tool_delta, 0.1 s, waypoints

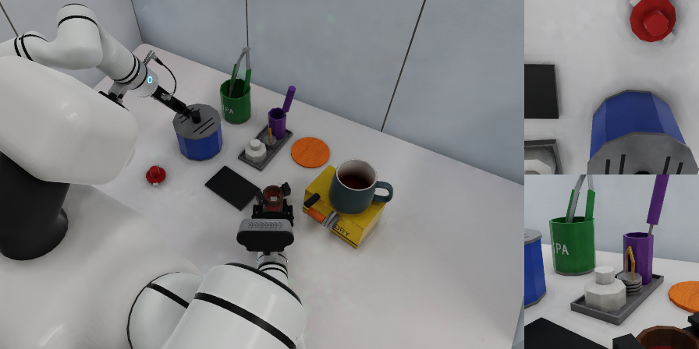R 22 817 511, 3 33 94, 100 0 -3, 47. L -184 683 677, 30 88 38, -79 0 61, 37. Camera 835, 0 81 59, 100 0 0

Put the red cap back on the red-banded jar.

R499500500500499500454 L548504495500500500499
